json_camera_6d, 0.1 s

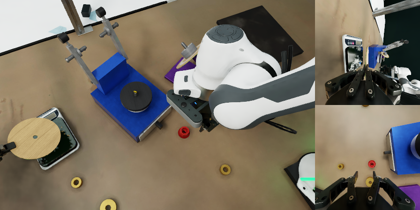R 128 59 721, -3 57 82, -63 -65 43, 56. L -446 128 665, 74 -32 59, 31 -61 -73, 5. Camera 788, 0 -43 -90
{"right": {"position": [0.128, 0.059, 0.721], "rotation": [-0.780, 0.502, -0.374, -0.626, -0.651, 0.430], "gripper": 0.056}, "left": {"position": [-0.446, 0.128, 0.665], "rotation": [-0.591, -0.727, 0.350, 0.312, -0.607, -0.731], "gripper": 0.005}}

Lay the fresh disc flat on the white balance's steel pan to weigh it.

{"right": {"position": [0.121, 0.060, 0.731], "rotation": [-0.757, 0.550, -0.352, -0.653, -0.651, 0.388], "gripper": 0.056}, "left": {"position": [-0.446, 0.128, 0.665], "rotation": [-0.591, -0.727, 0.350, 0.312, -0.606, -0.732], "gripper": 0.000}}
